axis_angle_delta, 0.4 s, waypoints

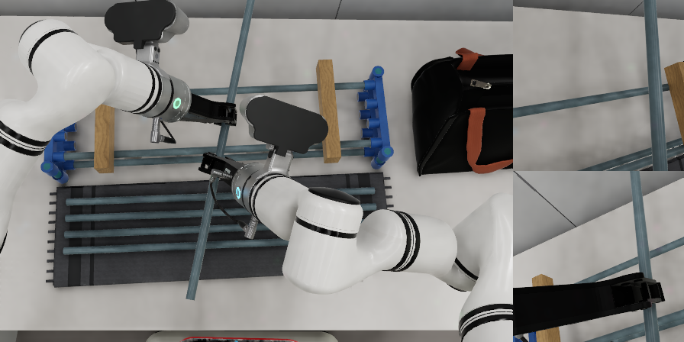R 353 32 221, 43 33 -84, -15 -89 -43, 20. L 420 26 218, 15 -44 -88, -15 -89 42, 12. Camera 145 -4 981, 25 -2 -97, 0 -100 2

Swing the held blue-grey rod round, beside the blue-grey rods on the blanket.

right position: 0.7 -8.4 5.0; rotation: -0.33 -0.29 0.90 16.9; gripper: 2.0
left position: -4.1 0.9 0.0; rotation: 0.00 0.00 -1.00 21.2; gripper: 0.0
